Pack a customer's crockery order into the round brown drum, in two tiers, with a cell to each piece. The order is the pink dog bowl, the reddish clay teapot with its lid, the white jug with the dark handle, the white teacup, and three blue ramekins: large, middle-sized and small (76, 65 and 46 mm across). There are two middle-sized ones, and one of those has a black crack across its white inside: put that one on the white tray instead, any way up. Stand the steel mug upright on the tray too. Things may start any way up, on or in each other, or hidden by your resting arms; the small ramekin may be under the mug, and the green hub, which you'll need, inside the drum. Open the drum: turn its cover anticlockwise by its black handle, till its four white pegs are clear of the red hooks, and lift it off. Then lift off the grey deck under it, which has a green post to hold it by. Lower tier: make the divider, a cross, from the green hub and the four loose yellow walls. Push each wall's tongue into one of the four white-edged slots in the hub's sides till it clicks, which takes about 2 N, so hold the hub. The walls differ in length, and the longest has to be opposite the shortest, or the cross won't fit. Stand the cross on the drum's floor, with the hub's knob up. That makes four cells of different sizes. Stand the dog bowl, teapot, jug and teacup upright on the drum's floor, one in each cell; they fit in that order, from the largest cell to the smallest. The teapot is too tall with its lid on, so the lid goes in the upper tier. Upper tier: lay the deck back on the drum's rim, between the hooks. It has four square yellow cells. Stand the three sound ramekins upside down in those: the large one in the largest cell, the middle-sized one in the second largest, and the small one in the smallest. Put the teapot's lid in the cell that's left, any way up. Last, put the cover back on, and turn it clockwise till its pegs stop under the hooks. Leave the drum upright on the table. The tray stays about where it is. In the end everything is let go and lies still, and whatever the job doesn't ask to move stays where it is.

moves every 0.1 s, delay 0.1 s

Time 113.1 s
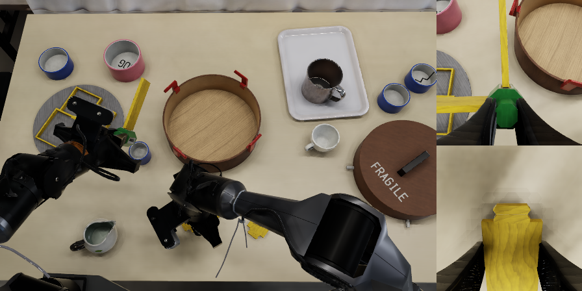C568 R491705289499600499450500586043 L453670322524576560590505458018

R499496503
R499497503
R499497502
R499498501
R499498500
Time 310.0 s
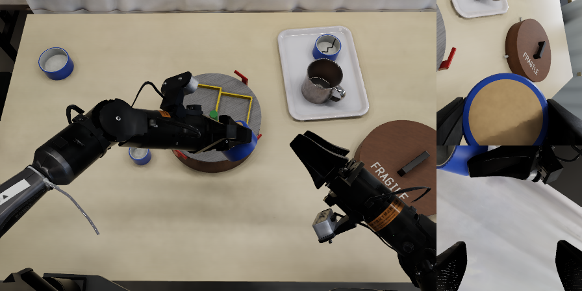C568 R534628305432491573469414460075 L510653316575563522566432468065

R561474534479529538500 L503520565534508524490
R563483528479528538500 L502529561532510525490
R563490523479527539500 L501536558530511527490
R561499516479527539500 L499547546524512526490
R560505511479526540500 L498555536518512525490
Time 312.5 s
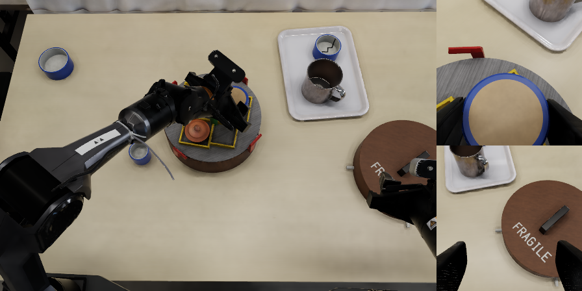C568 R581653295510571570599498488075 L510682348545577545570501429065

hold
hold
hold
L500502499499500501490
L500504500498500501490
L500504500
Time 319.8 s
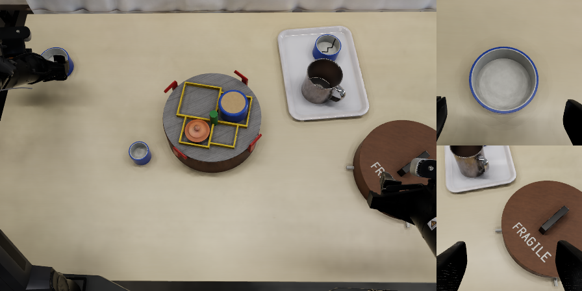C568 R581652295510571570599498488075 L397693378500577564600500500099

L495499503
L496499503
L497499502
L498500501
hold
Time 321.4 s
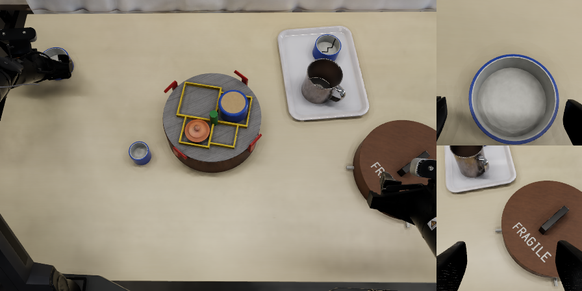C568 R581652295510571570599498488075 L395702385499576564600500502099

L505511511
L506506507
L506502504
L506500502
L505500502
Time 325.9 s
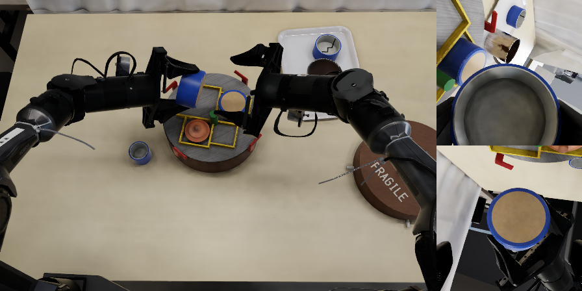C568 R505651338421549536472523407099 L490661344584543534523416549076

L513488499497502492490
L507490500500502495490
L505491500501502496490
L505491500501502497490
L505492500501502497490
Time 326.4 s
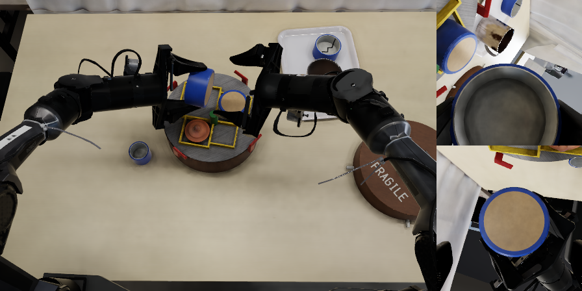C568 R505651338421549536472523407099 L493660344587539532517417554076

L504493500501502497490
L503496500
L501498500
hold
hold
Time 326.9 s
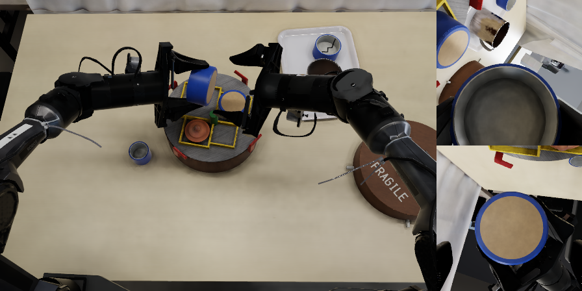C568 R505651338421549536472523407099 L494658344588536530516417553076

hold
R498501501
R496503502
R490506505
R486509507500499500500
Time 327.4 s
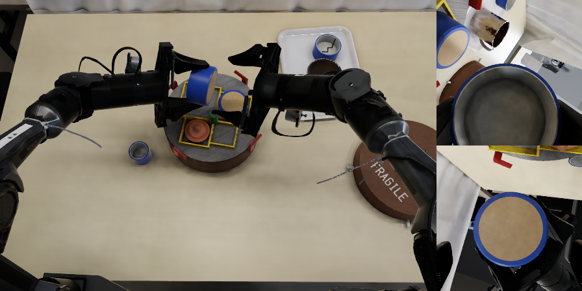C568 R504651338420549536472522407099 L494658344588536530516417553076

R483510508
R482511509
R484509508
R486508507
R491505505
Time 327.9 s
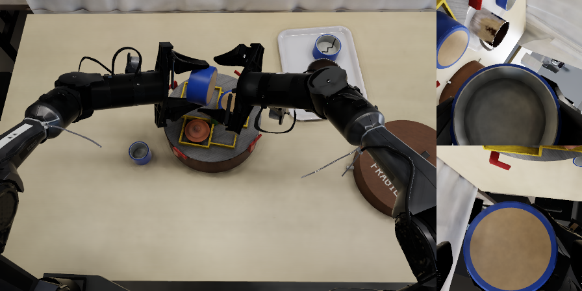C568 R497656341420549535472521406099 L494658344588536530516417553076

R495503503
R498501502
hold
hold
hold
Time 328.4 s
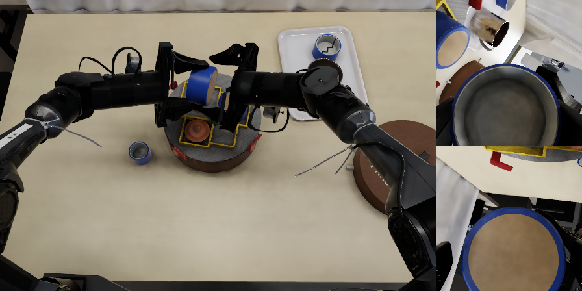C568 R495657343420549535472521406099 L494658344588536530516417553076

hold
R500500500501500500467
R500500500500500500467
R500500500500500500480
R501500499500500500491
R501500500500500500491
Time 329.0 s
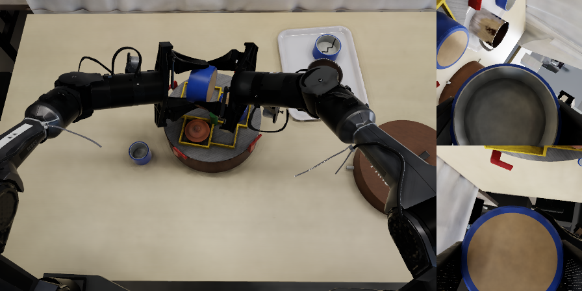C568 R495657343420549535472522407076 L494658344588536530516416553076

R501500500500500500491
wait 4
L500500500500500500514
L500500500500500500510
L500500500500500501506
hold
hold
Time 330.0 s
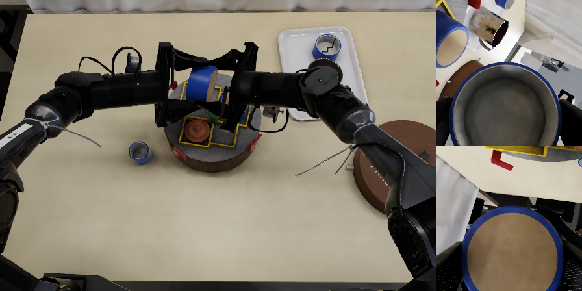C568 R495657343420549535472522407076 L494657344588536530516416553085

hold
L494500498
L488498497
L478493492
L470490488
R499501499501499499490 L466489481501501503500
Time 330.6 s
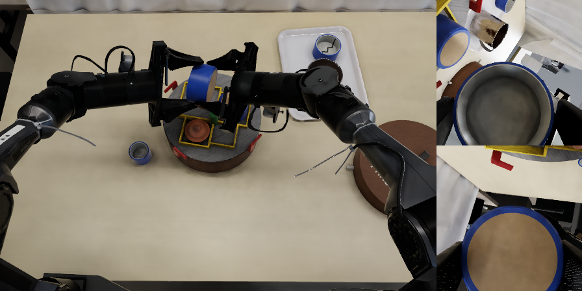C568 R495657343420549535472522407076 L490656343588536531516416552085

R498501499503497498490 L465490476502502505500
R496501499510492493490 L464495464506505515500
R493502500517486488490 L464501455510507524500
R490502501524481483490 L460508449515508533500
R489501502527478481490 L456513448517507538500
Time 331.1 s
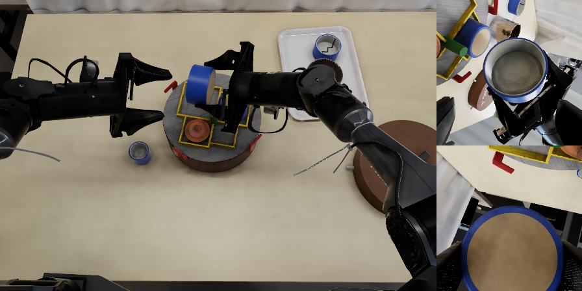C568 R494658342421552534482534408076 L476652332582548531533416543085

R490500502529477480490 L448515454519505541500
R490500503529476480490 L443515460520502542500
R491501504529476480490 L437513466521500543500
R491501505529475480490 L434510470521498542500
R492502506529475479490 L431505473521497542500
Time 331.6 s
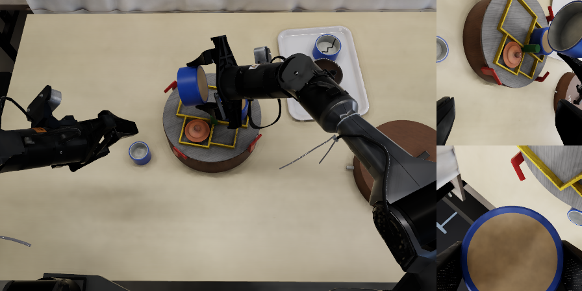C568 R491659344427560531522565427076 L455655312551575542578439516085

R493501507530475479490 L430501475521496542500
R494502508530476479490 L431495477521495541500
R494502510529476479490 L432490478521494540500
R495502512529476478490 L446489484517494532500
R496502513529476477490 L460490489513495525500
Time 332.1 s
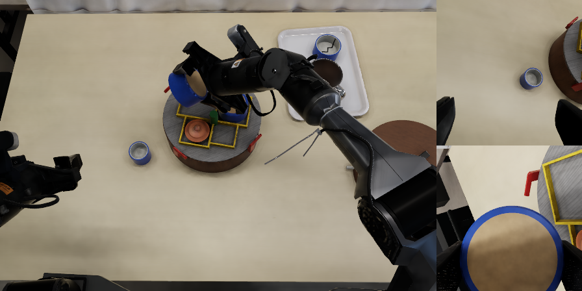C568 R488661346434569531561573468076 L429654301505575566599486508085

R497504513528476477490 L477493496508497514500
R497505513527475476490 L489496500505498507500
R498508513526475475490 L496498502503500502500
R499510512526475475490 L498499502
R501514511524475474490 L499499503
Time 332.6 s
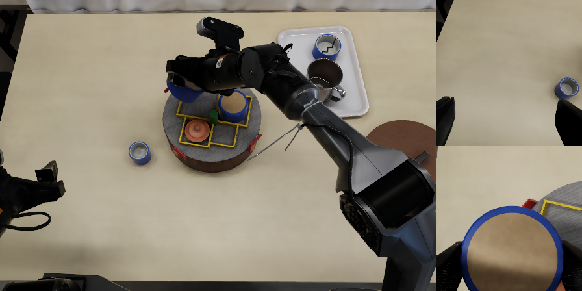C568 R487664350446576536584552516076 L421652299491569572599502511085

R502517511523475473490 L500499503
R505525509520475472490 L500499502
R508533505516476472490
R508531502511481477490
R508527500507485482490
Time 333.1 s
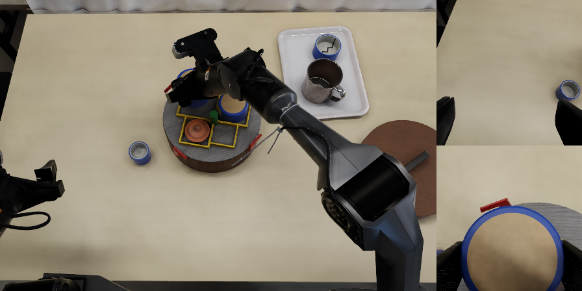C568 R488675352462584539583513554076 L421651299491568573599502511085

R506516500504491489490
R504508500502495494490
R502502501502498497490
hold
hold
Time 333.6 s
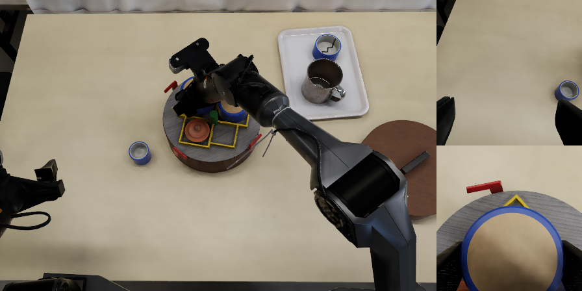C568 R490681352468586539578502562076 L421651299491568573599501511085

hold
hold
hold
hold
hold
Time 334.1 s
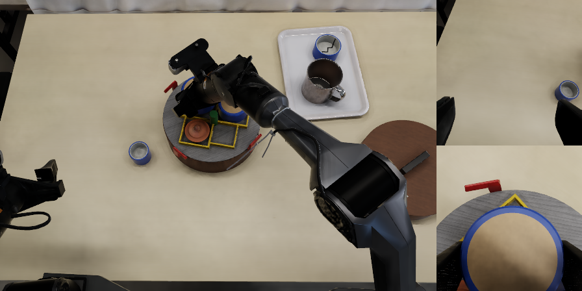C568 R490681352469586539578500563076 L421651299491568573599502510085

R499500501
R499502501500501499490
R499503501
R499504502500500498490
R500502502
R499499502
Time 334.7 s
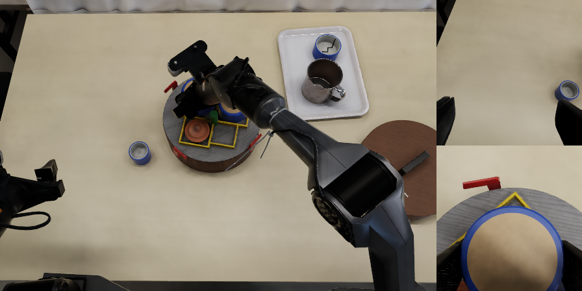C568 R490682352470587539578498563076 L421651299491568573599502511085

R499497501
R499497501
R499497501
R500498501
hold
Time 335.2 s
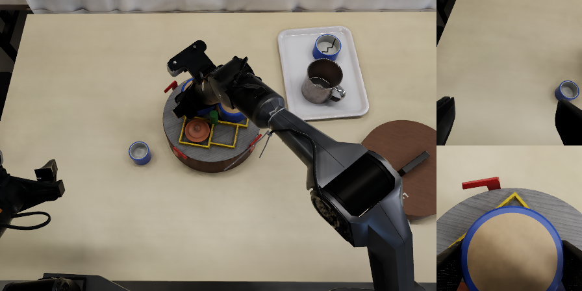C568 R490682352471587539577498563076 L421651299491568573599502511085

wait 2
R501501501
R501502501499501501490
R501502501
R500503500
R500502500
hold
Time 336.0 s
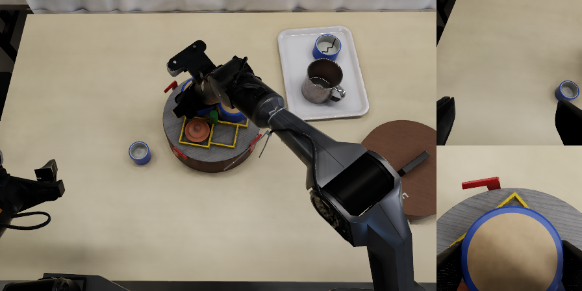C568 R490682352471587539578498563076 L421651299491568573599502511085

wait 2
R500502500499500501490
R500503501
R501504501
R501504502500499501490
R501502502
R501502502
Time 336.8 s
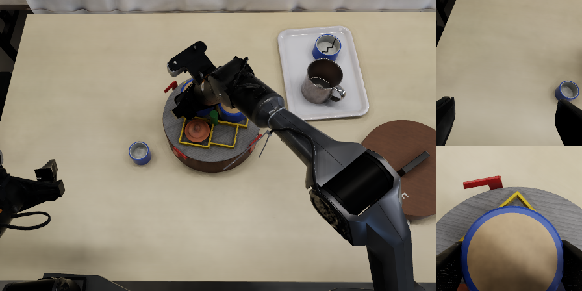C568 R490683352469587538578500563076 L421651299491568573599502511085

R502502501
R502502501
R502501501
hold
hold
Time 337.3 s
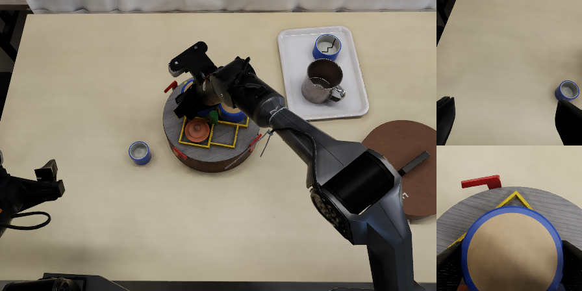C568 R490684352469587538577500563076 L421651299491568573599502511085

hold
R500501500
R500503499
R499505499
R499505499
R499503500
R499503500
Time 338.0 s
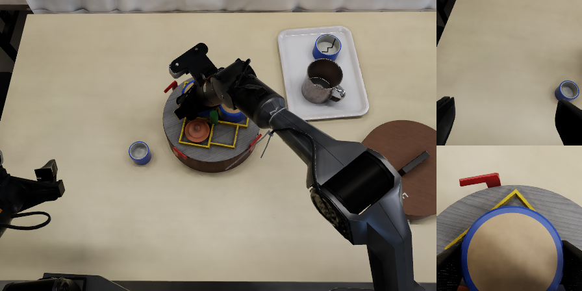C568 R490685352469587538577500563076 L421651299491568573599502511085

R499502499
hold
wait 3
R499501499500501500525 L504502507497503500500
R499500500500501500525 L509505514494506501500
R501495497499500500516 L520515528486513502485
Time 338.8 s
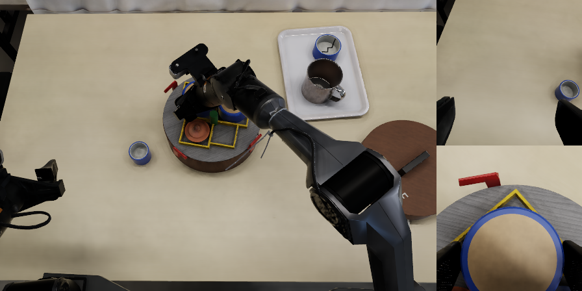C568 R490685352469587538578500563090 L421652300492569572600502509085

R504491495 L529521540481519502485
R509481490 L536531546478522504492
R513473486 L541538546477524505500
R523472479498501498500 L547547541478524504500
R531474475497502497500 L549552536478524504500
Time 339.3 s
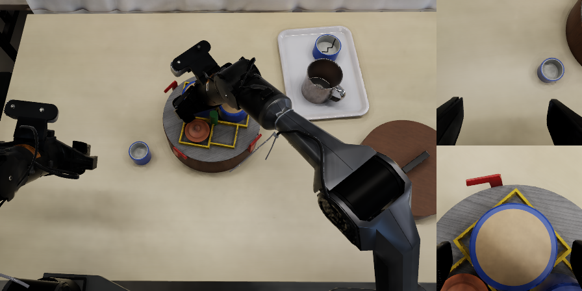C568 R492679350468586539578500563099 L434665315505588548598505482071

R547479468496504496500 L549557528479523505500
R558483463495506496500 L548557522481521505500
R566481463497508497500 L537547514486516504500
R569476466499510498500 L528536509490512503500
R569470471502511500500 L516519505495507501500
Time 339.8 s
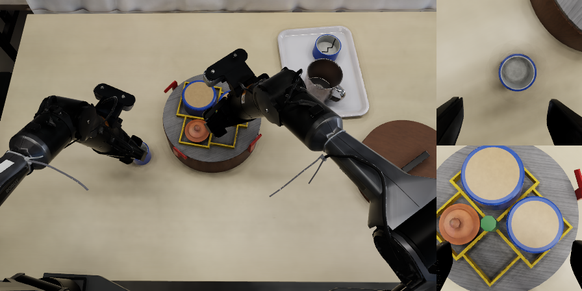C568 R511669336473588538581500558099 L451687323508598519589501454071

R568466474504512502500 L509508504498504500500
R568464475506514503500 L505502503
R567463475508515503500 L504500503
R566464473509516503500 L504501502
R567466472510517503500 L503501502
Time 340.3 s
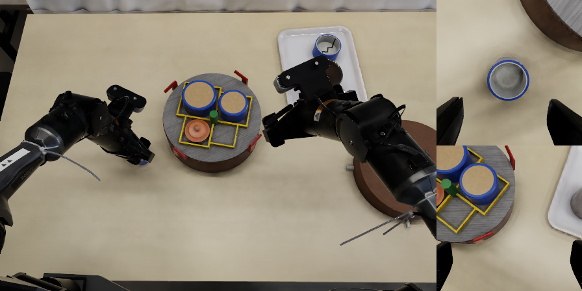C568 R537653326476582552591500542099 L453690324508598515587500451071

R568474468510519502500 L503501501
R568480464509520501500 L502500501
R566493458507522500500
R564504454505523500500
R558520451502523500500
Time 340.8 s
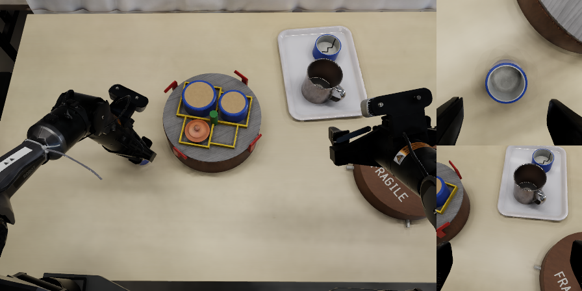C568 R564643312490571569599499515099 L454691324508598515587500450071

R551530451500522499500
R536531460498517499500
R524527470497512500500
R513517483497507500500
R505509491497503500500
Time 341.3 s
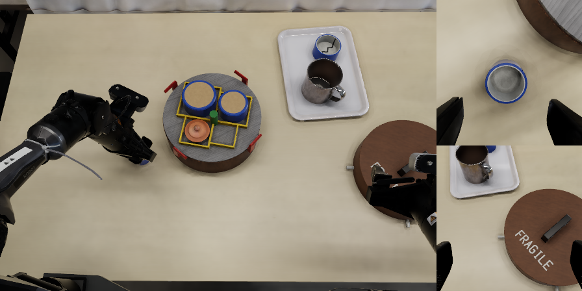C568 R580651296509569572599498489099 L454691324508598515587500450071

R501504495
R500503496
R500503497
R500503497
R501502498
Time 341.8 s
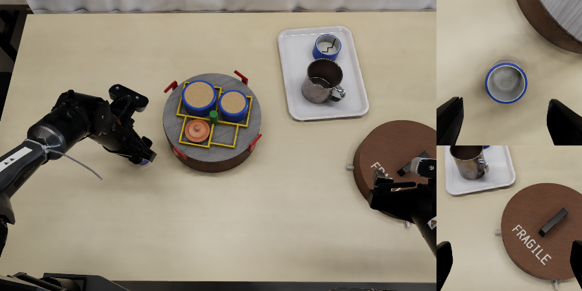C568 R581652295510570571599498488099 L454691324508598515587500450071

R500502498
hold
hold
hold
hold
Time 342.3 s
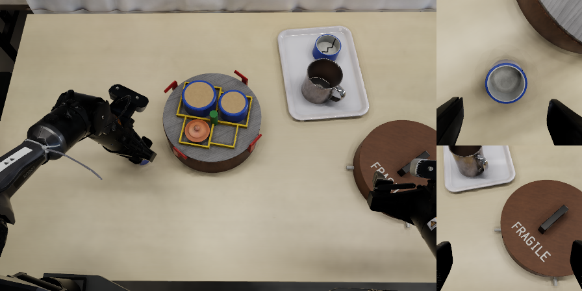C568 R581653295510571570599498488099 L454691324508598515587500450071

L500505500
L500509501
L501518502
L501526501
L501532500
L502533500
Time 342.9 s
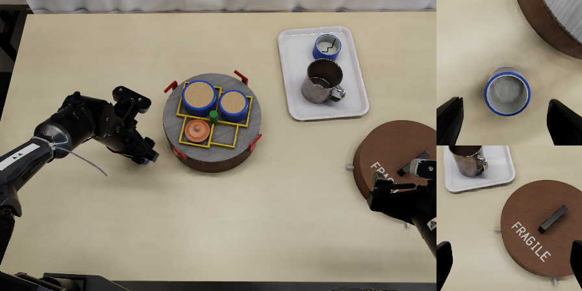C568 R581653295510571570599498488099 L455696326509598516587501450071

L501529501
L501525501
L500517499
L500511498
L499506497
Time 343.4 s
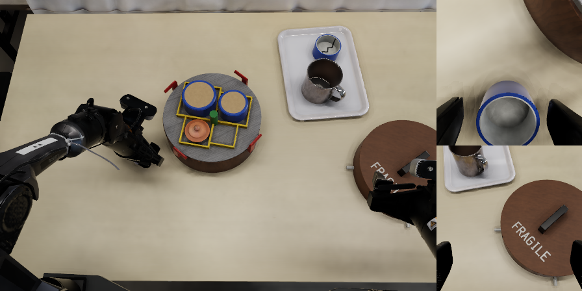C568 R581653295510571570599498488099 L456705327509598516587501450071

L499504496
L499503496
L499503496
L499503496
L499503496
L499502497
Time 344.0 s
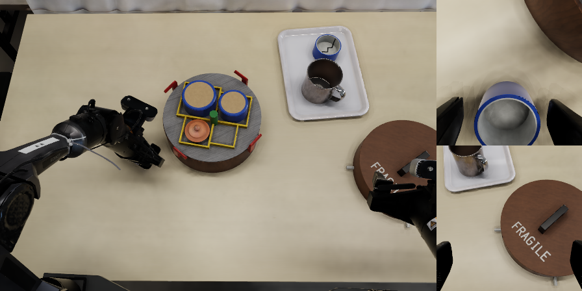C568 R581653295510571570599498488099 L456706327509598516587500450071

hold
hold
hold
hold
L500499501500500500465
L500499500500500500465
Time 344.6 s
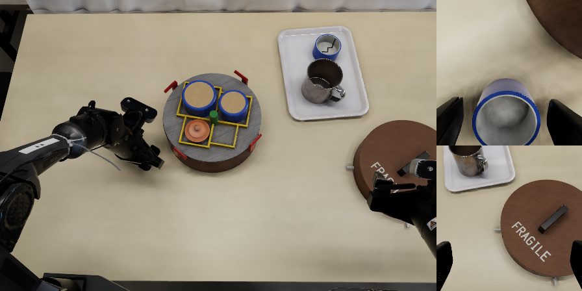C568 R581653295510571570599498488099 L455707326508598515587500450065

L500499500500500500479
L500500500500500500491
L500500500500500500491
L500500500500500500491
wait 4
R502496510504498496500 L500494501
R504492519508496493500 L500488501
R499482538517490486471 L502476497501500499490
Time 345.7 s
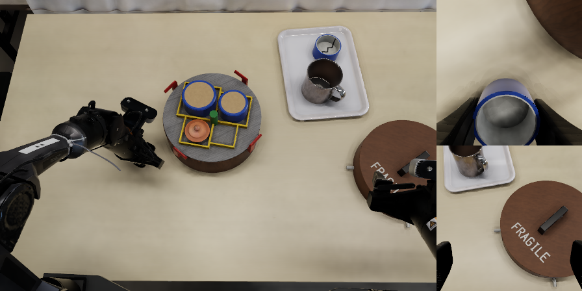C568 R581653296511570571599496489099 L455707326508598515587500450046

R493475553524485481471 L504464494501501498490
R474469556529477480483 L512453485504502493490
R459466553530472481500 L519447477506503488490
R440469540528467485500 L527442470509504483490
R429474529526464488500 L531440467510506481490
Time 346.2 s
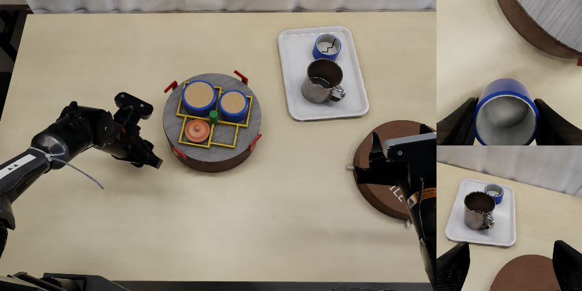C568 R574644314503541591596472510070 L459692321517596520586495449046

R421481512523462492500 L534438468511507479490
R417485500520461493500 L536437470512508478490
R418491485517460496500 L538437471512510477490
R419495475513460498500 L539436472512511477490
R424501463510460500500 L543439471510513476490
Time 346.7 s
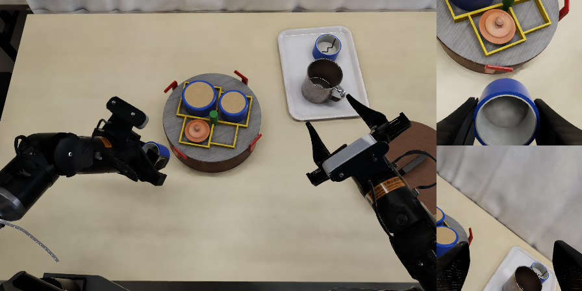C568 R543637317457516589576453545070 L473667310547582532577480439046

R428504456507460501500 L546441471508514475490
R436506448504461502500 L551445472504516473490
R442507443502462503500 L554448473501517472490
R458507451501470503500 L546458479499514477490
R471505462500477502500 L536469484498512482490
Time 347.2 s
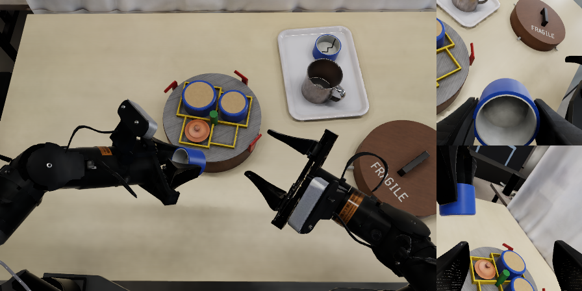C568 R516639299417509555543448574070 L492646299577558525554461425046

R485503479499488502500 L521483492498507490490
R493502490499494501500 L511490495499504495490
R497502497 L505494497500503497490
L503495498
L502495498
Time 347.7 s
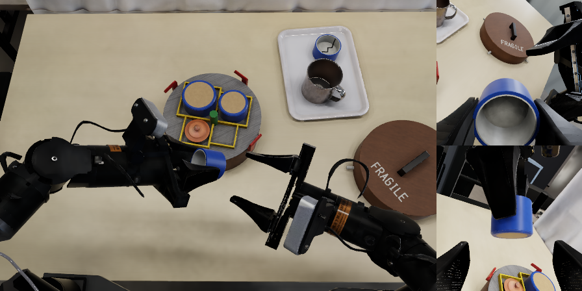C568 R511641292410509542532448579070 L499641297585549519544454423046

L502496499
L501497499
L501498500
hold
hold
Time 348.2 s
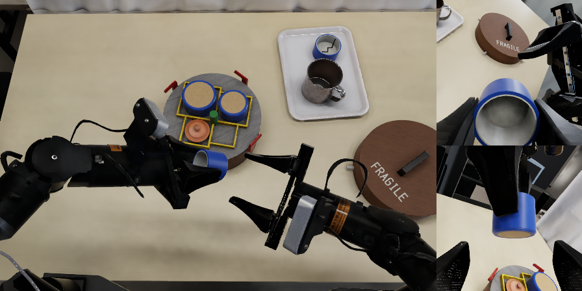C568 R510641292409509541532449580070 L500641296586548517542454422046

hold
hold
R498499503
R496498504
R490498507501501500500
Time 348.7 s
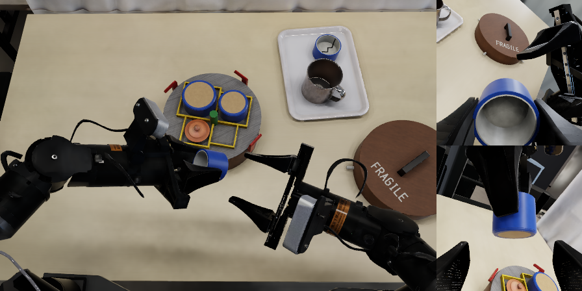C568 R510641292409509541532450580070 L500640296586548517542454422046

R484497510
R481497513503502500500
R480497515502503500500
R482497514502502500500
R484497513
